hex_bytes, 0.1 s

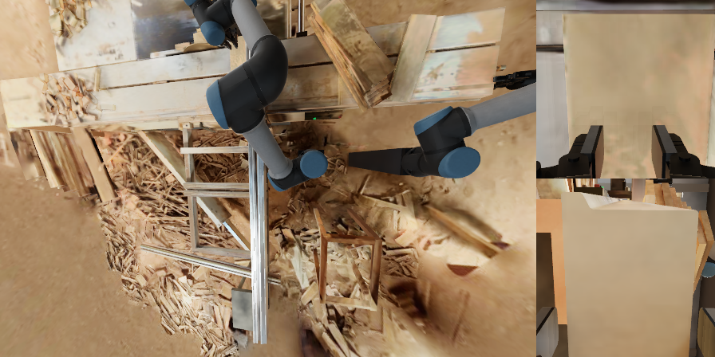R 849 986 343, -100 -1 -2, 1 -100 0, 75. L -349 871 570, 12 99 -1, 99 -12 1, 28. Camera 955, -18 97 -13, 98 18 0

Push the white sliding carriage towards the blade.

8008007FC80080080030789680A8A98297FD803FFF
